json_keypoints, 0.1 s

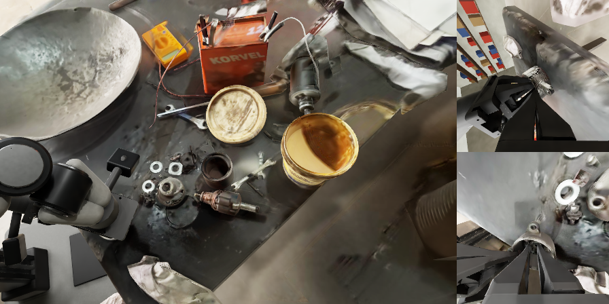R 437 -120 22, -22 13 -97, 80 -54 -26, 12. L 410 -104 42, 75 -41 -52, -31 47 -83, 0. Camera 649 -314 558, 6 43 -90, 95 -30 -8
{"right": {"points": [463.8, -135.8, 137.9, 424.0, -111.0, 26.3, 449.7, -128.4, 17.9]}, "left": {"points": [319.8, -54.0, 104.1, 406.5, -99.1, 33.7, 412.7, -108.5, 50.2]}}

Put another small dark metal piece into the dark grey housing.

{"right": {"points": [464.7, -134.9, 141.3, 425.0, -110.7, 29.6, 450.0, -127.7, 21.4]}, "left": {"points": [320.1, -54.0, 104.5, 405.3, -98.3, 31.9, 411.7, -108.1, 48.1]}}
